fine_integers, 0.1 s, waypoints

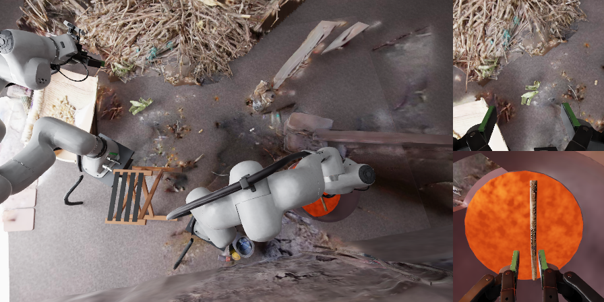R 398 -778 315, 1 1 -100, 67 -74 -1, 31. L 353 412 561, 50 0 -87, -1 -100 -1, 91. Camera 91 -384 1424, 19 10 -98, 47 -88 0
39752,-77769,31529,-29240,-11203,-173,3144,35328,41224,56076,-30281,257,-8049,9080

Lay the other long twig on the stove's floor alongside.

40589,-68255,39121,-29359,-11011,69,2665,35329,41223,56080,-30281,256,-8050,9080
